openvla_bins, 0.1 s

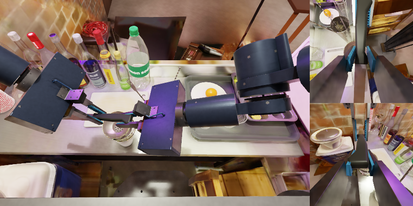R -84 46 387, -86 13 50, 17 -84 52, 22. L -149 37 395, 58 50 64, -13 84 -53, 22. Base. Head 0 57. Camera 618, -1 -54 -84

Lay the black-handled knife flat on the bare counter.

128 128 128 128 128 128 127 128 128 128 128 128 128 0 128 128 128 128 128
